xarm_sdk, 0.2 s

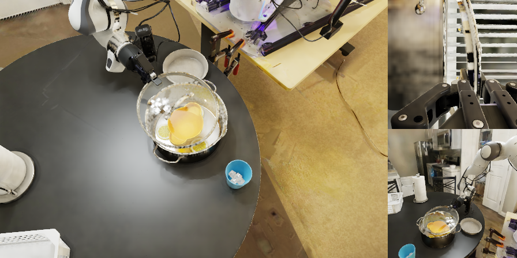R 496 74 142, 0 100 0, 0 0 100, 15. Camera 768 547 904, -29 -33 -90, -74 67 0
arm.set_servo_cartesian([496.3, 74.3, 141.6, 89.7, -0.2, 179.9])
arm.set_gripper_position(146)

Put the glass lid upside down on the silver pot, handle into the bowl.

arm.set_servo_cartesian([496.4, 74.5, 147.6, 85.2, -0.4, 179.9])
arm.set_gripper_position(2)
